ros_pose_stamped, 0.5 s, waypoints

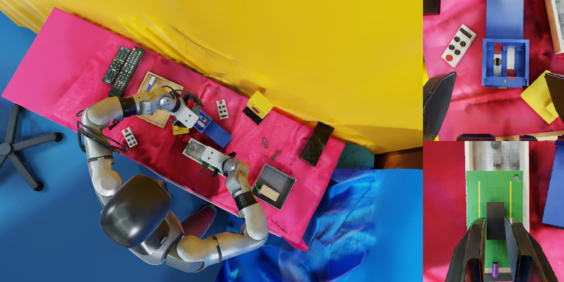R 251 -37 56, -9 45 -89, 99 14 -3, 15. L 329 118 94, 22 -50 -84, -96 3 -27, 81. Camera 184 -74 1131, 11 8 -99, 62 -78 0
right_pose: {position: {x: 0.2513, y: -0.0366, z: 0.0559}, orientation: {x: -0.640, y: -0.731, z: -0.146, w: 0.188}}
right_gripper: {position: 0.0153}
left_pose: {position: {x: 0.3285, y: 0.1175, z: 0.0940}, orientation: {x: 0.642, y: -0.712, z: 0.270, w: 0.088}}
left_gripper: {position: 0.0813}

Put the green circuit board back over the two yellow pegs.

right_pose: {position: {x: 0.2569, y: -0.0346, z: 0.0593}, orientation: {x: -0.636, y: -0.733, z: -0.150, w: 0.187}}
right_gripper: {position: 0.0000}
left_pose: {position: {x: 0.3282, y: 0.1176, z: 0.0939}, orientation: {x: 0.642, y: -0.712, z: 0.270, w: 0.088}}
left_gripper: {position: 0.0817}
